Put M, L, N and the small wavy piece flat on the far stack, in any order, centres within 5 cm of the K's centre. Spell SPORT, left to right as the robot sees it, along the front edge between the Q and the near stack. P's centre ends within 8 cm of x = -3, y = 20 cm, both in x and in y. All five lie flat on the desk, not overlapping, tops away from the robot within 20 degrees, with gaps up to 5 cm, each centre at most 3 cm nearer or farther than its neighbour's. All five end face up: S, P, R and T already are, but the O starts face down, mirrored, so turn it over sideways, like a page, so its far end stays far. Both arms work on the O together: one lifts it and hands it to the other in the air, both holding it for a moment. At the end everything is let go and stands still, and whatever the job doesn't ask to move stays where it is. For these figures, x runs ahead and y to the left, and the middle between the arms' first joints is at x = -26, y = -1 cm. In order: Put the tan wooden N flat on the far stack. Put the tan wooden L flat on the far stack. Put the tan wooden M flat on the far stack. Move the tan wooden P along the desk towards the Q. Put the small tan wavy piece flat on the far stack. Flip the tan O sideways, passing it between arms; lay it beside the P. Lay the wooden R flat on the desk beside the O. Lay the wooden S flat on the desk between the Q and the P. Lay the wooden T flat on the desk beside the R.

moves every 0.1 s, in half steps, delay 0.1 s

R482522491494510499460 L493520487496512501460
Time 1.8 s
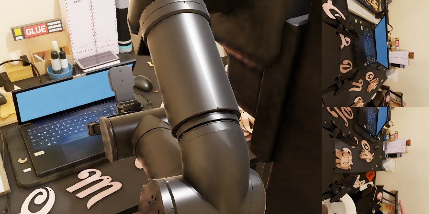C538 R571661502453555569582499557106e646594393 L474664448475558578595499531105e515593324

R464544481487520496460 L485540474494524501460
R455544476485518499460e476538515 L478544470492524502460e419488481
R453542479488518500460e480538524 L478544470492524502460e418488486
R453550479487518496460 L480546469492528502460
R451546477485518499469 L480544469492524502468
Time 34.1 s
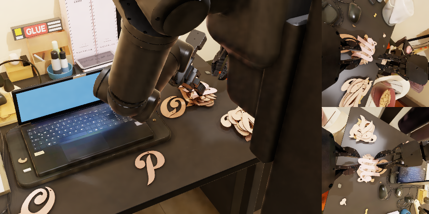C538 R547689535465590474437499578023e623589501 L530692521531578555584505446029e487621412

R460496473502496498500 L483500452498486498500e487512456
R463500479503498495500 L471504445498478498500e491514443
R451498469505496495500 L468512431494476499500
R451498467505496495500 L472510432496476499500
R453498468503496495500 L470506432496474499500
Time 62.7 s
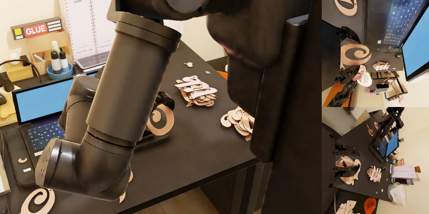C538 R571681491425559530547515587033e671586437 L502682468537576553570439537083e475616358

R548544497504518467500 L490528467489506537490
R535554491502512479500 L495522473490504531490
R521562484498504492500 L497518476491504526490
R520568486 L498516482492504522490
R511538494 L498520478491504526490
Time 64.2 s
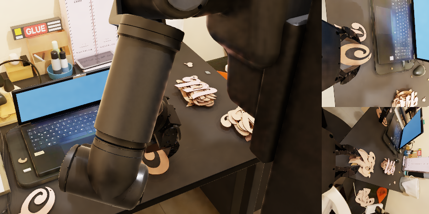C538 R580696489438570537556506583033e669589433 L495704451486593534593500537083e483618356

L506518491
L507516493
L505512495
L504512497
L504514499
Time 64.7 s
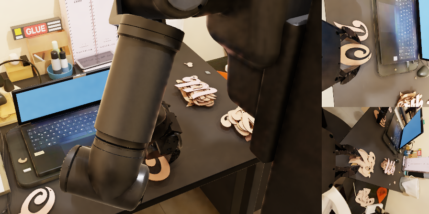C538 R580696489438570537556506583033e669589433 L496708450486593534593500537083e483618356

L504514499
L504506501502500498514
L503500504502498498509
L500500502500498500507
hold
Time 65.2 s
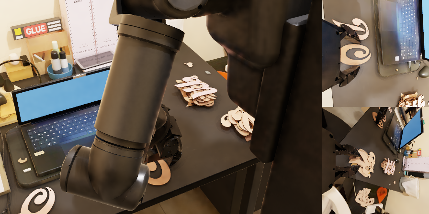C538 R580696489438570537556506583033e669589433 L496710450487593534593500537091e483618356

hold
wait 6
R498506500
R498510500
R496512501
R496514501
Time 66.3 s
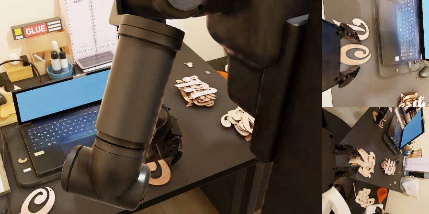C538 R580698489438570537556506583033e668590433 L496710450487593534593500538091e484619356

R496514501
R498514500
R498510500
R498508500
R500506502
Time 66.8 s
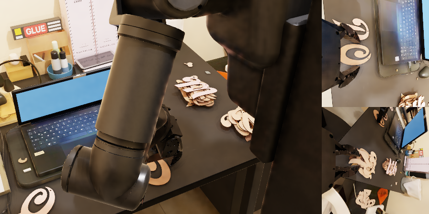C538 R579701489438570537556506583033e666593432 L496710450487593534593500538091e484619356

R500506502
R500508500
R500508500
R500504500500502498466
R500502500500502498466
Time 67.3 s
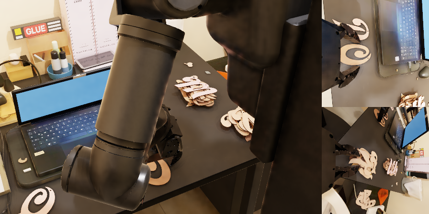C538 R579703490439570537556505583024e666594432 L496710450487593534593500538091e484619356

R498498500500500500476
R500500500500500500480
R500500500500500500480
R500500500500500500480
R500494500
R500488500
R502484500
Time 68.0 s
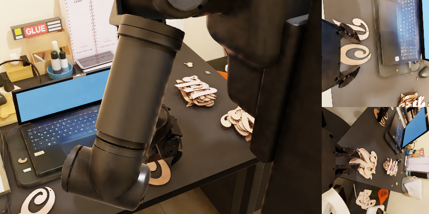C538 R579701489439570537556506583020e666593432 L496710450487593534593500538091e484619356

R504486499
R504486499
R504486499
R504486499
R504486499
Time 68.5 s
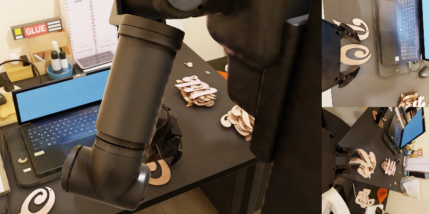C538 R579698489439570537556505583020e668590433 L496710450487593534593500538091e484619356

R502486500
R502484500
R502484500
R504488499
R504494499
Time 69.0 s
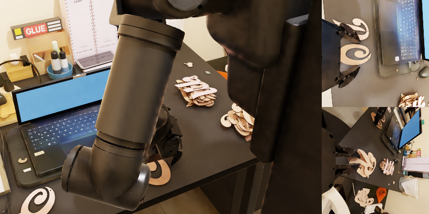C538 R579694489439570537556505583020e669588433 L496710450487593534593500538091e483618356

R504500499
hold
hold
R478504484500498498490 L493478497502508500500
R455508466501496496490 L487456496504514499500
R432506456500494498490 L481444498506516501500
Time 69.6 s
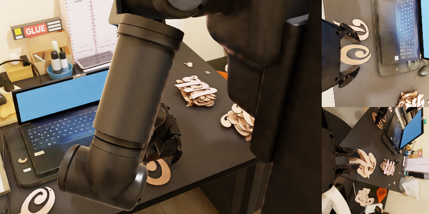C538 R576695486440571537555503583020e668590433 L495706449488593535594499533091e480617355

R430506455500494500490 L481452498506520501460
R431506459502494500490 L480462494506524501460
R432508456500494498490 L476466494507524503460
R433506458500492498490 L481470496507524503470
R431504459500492500490 L483476495507526503485
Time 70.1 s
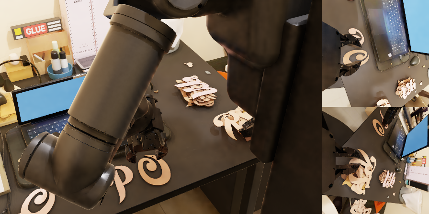C538 R561698475440573533551502586020e662598430 L491696448496591542599497515048e468609351

R433506458500494498490 L483478495505526503492
R432506456502494498490 L483478497507524505500
R430504457502494500490 L482476500507524505500
R432506456500494498490 L485478495507526503500
R437510457500494498490 L483476495507526503500
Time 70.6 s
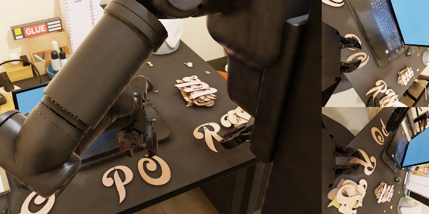C538 R545700465441575531546500589020e654606427 L488691447505588547600498493041e457599350

R440508463500494500490 L483478495507524503500
R451510467500494498490 L485482497505522503500
R465506478 L491488494503516504500
R470508483e475514485 L496492499502508502500
R477512486e477512484
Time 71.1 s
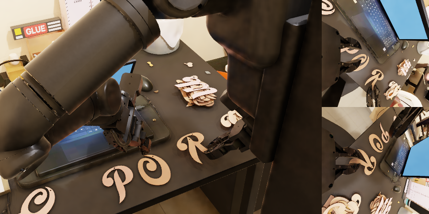C538 R535702458441575529543499590020e646612425 L485687447511587549598499479041e449591350

R478510484
R481508487
R484506491
R486506492
R489504494
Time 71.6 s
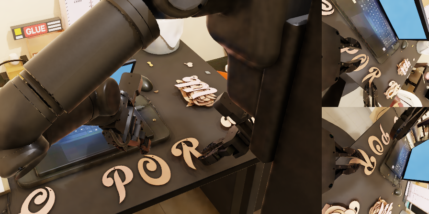C538 R531705455441576529543499590020e642614422 L485687447511587549598500479041e449591350

R491506498
R494510499
R496508501
R496502501500500500514
R494498501500500502510
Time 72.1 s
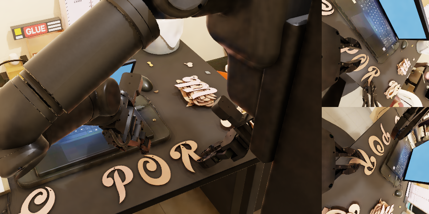C538 R531706454441576529543499590021e641615422 L485687447511587549598500478041e449591350

R496498501500500502508
hold
hold
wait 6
R512464520500494498500
R524426540500488498500
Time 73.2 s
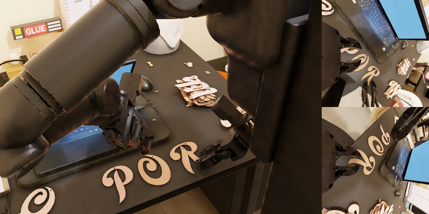C538 R531705454441576527541500591028e643614425 L485687447511587549598500478041e449591350

R536416570504482499507
R546432577502476500507
R547462583504474497505
R540480582506476497500
R541492572504476497500
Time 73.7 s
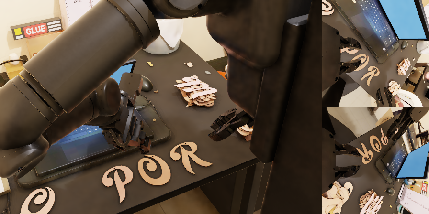C538 R541691470437577514521499598034e654607441 L485687447511587549598500478041e449591350

R541496572504476497500
R543500573503476495500
R541500574503476495500
R526498550504486497500
R526498550502486498492
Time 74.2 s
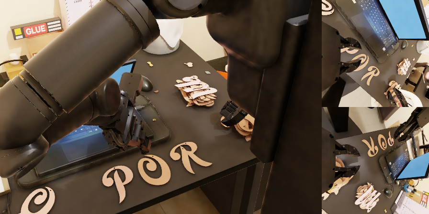C538 R550691486438578503502497600034e659599456 L485687447511587549598500478041e449591350

R530498551500478498492
R544502577504476497493
R526500550504486497500
R528502548504486497500
R532502549500478498500
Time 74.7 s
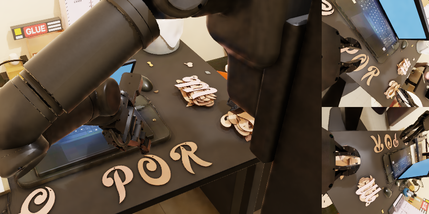C538 R556690495439578491483499599027e659595465 L485687447511587549598500478041e449591350

R542506567503480495500
R524502548502488498500
R517508533500492500500
R518514529500492500500
R518518527502494498500
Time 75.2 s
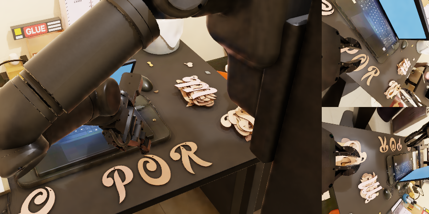C538 R564692506442580483471498596026e657595470 L485687447511587549598500478041e449591350

R511514524
R507510517500496500500
R507508515
R507508513
R506506511500498500500
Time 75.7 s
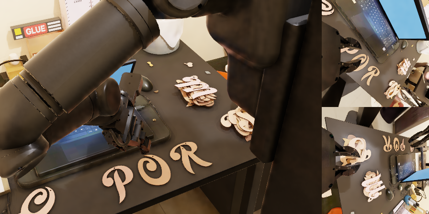C538 R566695511443580482468498595026e654597471 L485687447511587549598500478041e449591350

R506506511
R505506513500496500500
R504504507
hold
hold
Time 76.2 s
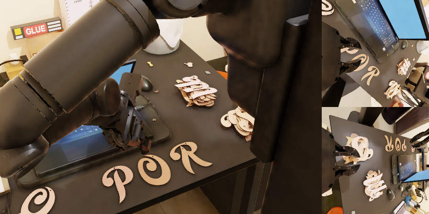C538 R568696513444580481466498594026e653598472 L485687447511587549598500478041e449591350

hold
R497506496
R497512496
R497512496
R498512498498500500500
R498512498
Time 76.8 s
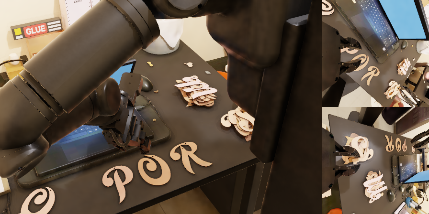C538 R567698512443580480465499594026e652599472 L485687447511587549598500478041e449591350

R500510498
R500512498498500498500
R498514498
R498510498
R500508500
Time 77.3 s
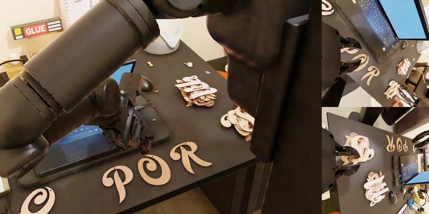C538 R567701511444580479465500594026e650601472 L485687447511587549598500478041e449591350

R500506502
R498506500
R498506500
R498508500
R500508500
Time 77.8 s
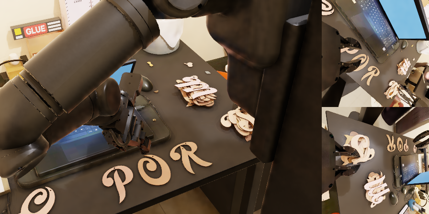C538 R567703512444580479465500594026e649602472 L485687447511587549598500478041e449591350

R500504500500500500473
R500502500500500500473
R498500500500500500482
R500500500500500500486
R500500500500500500486
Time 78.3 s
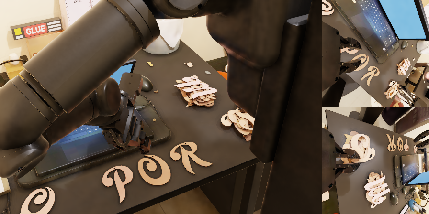C538 R567703512444580479465500594014e649602472 L485687447511587549598500478041e449591350

R500502500500500500486
R500496500
R500488500
R500484500
R502484500
R502484500
R502484500
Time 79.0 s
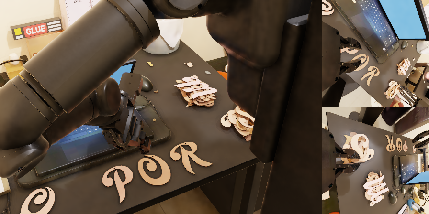C538 R567700512444580479465500594014e650600472 L485687447511587549598500478041e449591350

R502484500
R502484500
R502486500
R502484500
R502484500
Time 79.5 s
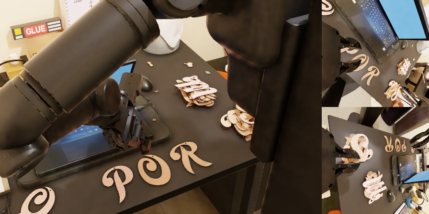C538 R567696512444580479465500594014e652598472 L485687447511587549598500478041e449591350

R502486500
R502494498
hold
hold
hold
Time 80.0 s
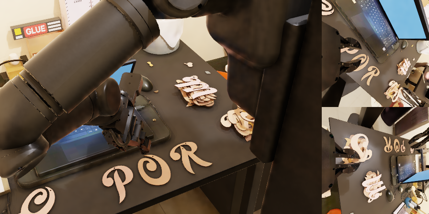C538 R567695511444580479465500594014e653597473 L485687447511587549598500478041e449591351

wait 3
R474484493 L504490507500502500492
R450470485502500500490 L507480517500504500492
R435460482504500499490 L511472524502504500493
R431470481 L511472526502504500500
R426478476504500499490 L511472526502506500500
R430482477 L509474527
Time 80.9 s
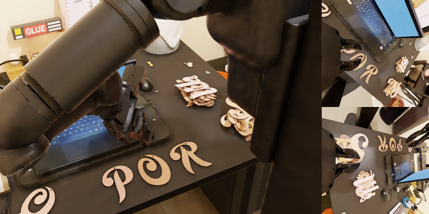C538 R554689507446582481467500594014e650599473 L486682451512587548597501474033e448592353

R428486477502500500490 L511480524502506498500
R426494478504500497490 L513484524502508498500
R424496474504500499490 L513484524502508498500
R424496476504500499490 L511488526502510500500
R424496478504500497490 L509492527502510500500
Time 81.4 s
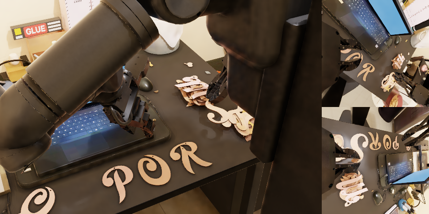C538 R538688502448584484468498595014e641607474 L489678456517586548594500467033e448595357

R424494476504500497490 L509494527502510500500
R424494476 L507498525502510500500
R424496476504500499490 L507502525502510502500
R427498480504500497490 L507504523502510502500
R428498477504500497490 L511508524502510500500
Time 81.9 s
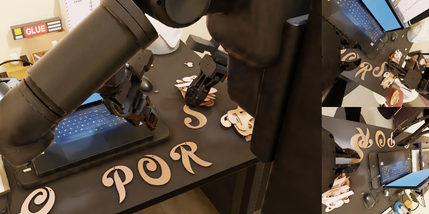C538 R520688496450586486469497595014e627613474 L492678461522585547591500458033e448597363

R428496477504500497490e430524495 L509512527502508500500
R433498479504500497490e433520493 L509512527
R456498482 L504508520
R466500490 L503508516500502500500
R468500494504502497490 L503508514
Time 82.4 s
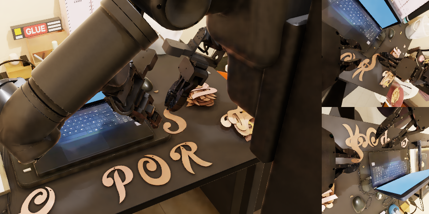C538 R507688492452587488469496595014e613617474 L494680466524585547589500455033e448600367

R464498491 L505508513500504500500
R469498490 L504508511
R479500496 L502506510
R481500498 L502504510
R482500500 L500504508
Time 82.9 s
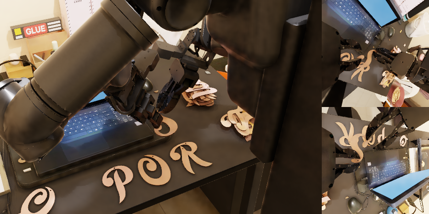C538 R501688489453587489470495595014e607618473 L495682468525585547588500453033e449602369

R483500497502500498490 L500504508
R483498497 L502504508500502502500
R483498497 L502504508
R492500500 L501502504
hold
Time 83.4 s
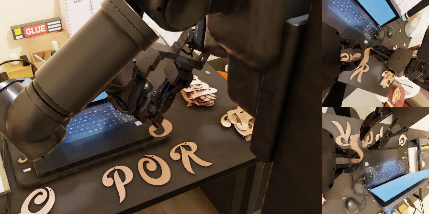C538 R498688488453588490470495595014e604618473 L496683470525585547588500452033e450603371

hold
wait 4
L503510504500498498500
L505518505498496498500
L509518504498496498500
L507514505498496498500
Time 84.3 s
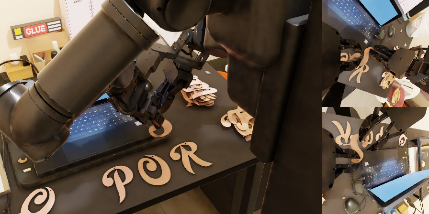C538 R497688489454588490470495595014e603618473 L497685471525585546589499454033e451604372

L503510504
L502512502
L500514500
L502516500
L502510500
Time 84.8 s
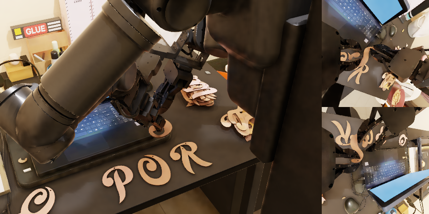C538 R497688489454588490470495595014e603618473 L497688471524585546589499455033e452606372

L504504499500500498468
L502500500500500500468
L500500500500500500476
L498500500500500500481
L498500500500500500481
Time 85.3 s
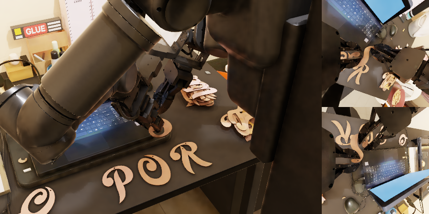C538 R497688489453588490470495595014e603618473 L497689471525585546589498455020e452606372

L500500500500500500481
hold
hold
hold
hold
R500500500502500500514
R500500500502500500509
R500500500500500500507
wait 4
R509480504500510502540
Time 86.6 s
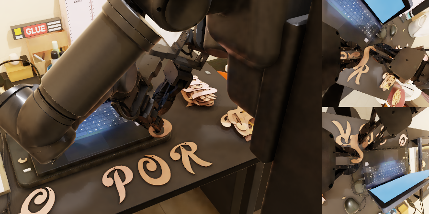C538 R497688488454588490470495595022e604619472 L497689471525585546589498455020e452606373

R519462504500518502540
R535478503500528502531
R545500503498534502513
R548514497496532501500 L479506478500494500490
R538512499496528501500 L461512455500490500490
